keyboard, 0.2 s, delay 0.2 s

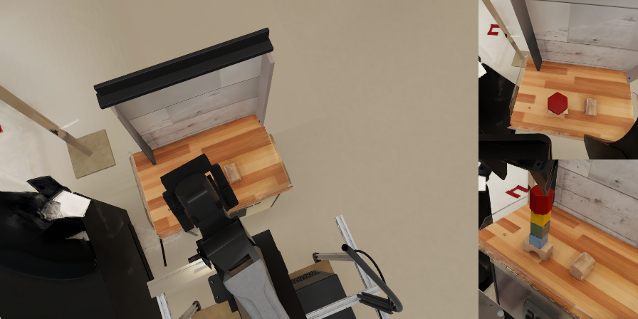R -81 773 117, -32 77 56, 87 0 50, 74. Camera 975, 0 96 27, 100 0 0

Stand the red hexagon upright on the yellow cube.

> f1
